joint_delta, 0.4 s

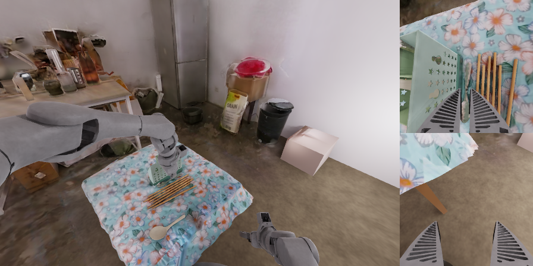R joints -67 0 1 -101 1 -54 -1, 438 -235 -124, 51 -1 -86, -2 -100 0, 119. L joints -33 27 110 -71 -83 57 10, 638 184 69, 33 8 -94, -69 -65 -30, 18. Base. Camera 40 27 721, 84 0 -54, 0 -100 0

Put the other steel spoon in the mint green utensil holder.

L498467511545517510460501
